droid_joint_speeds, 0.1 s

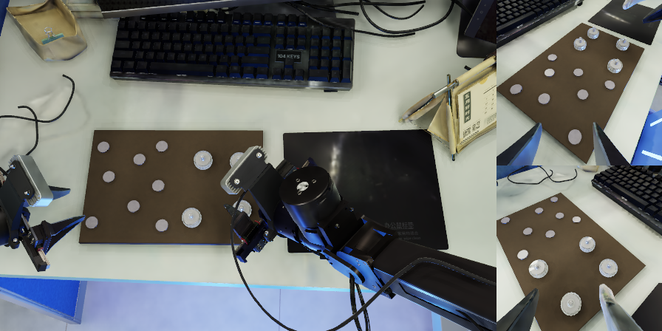R joints 46 95 46 16 -5 -6, 296 27 98, 49 66 -57, 80 -60 -1, 58. L joints 28 84 39 -34 57 75, 275 289 90, 48 -70 -54, -81 -59 4, 49. Camera 23 -9 861, 38 4 -92, 3 -100 -3

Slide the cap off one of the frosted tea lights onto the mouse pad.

[0.00, 0.26, 0.11, -0.03, -0.04, -0.05, 0.35, -0.06, 0.32, 0.24, -0.26, -0.15, 0.49, 0.46]
